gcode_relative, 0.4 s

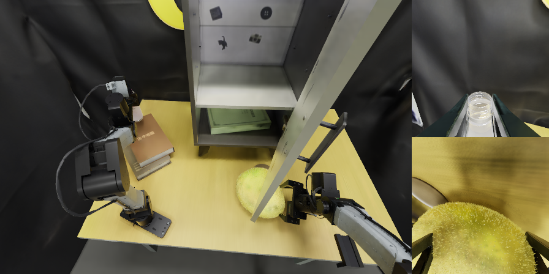R 259 -144 65, 21 55 -81, -91 -18 -36, 97. L 352 580 309, 78 61 11, 61 -79 0, 27. Camera -111 1 781, 58 26 -77, 41 -91 0

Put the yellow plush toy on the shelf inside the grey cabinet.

T1 G91 G1 X-1.5 Y9.7 Z0.0 A-0.1 B-0.1 C0.1 S98.1
T2 G91 G1 X0.0 Y0.4 Z-12.4 A0.0 B0.0 C0.0 S22.4
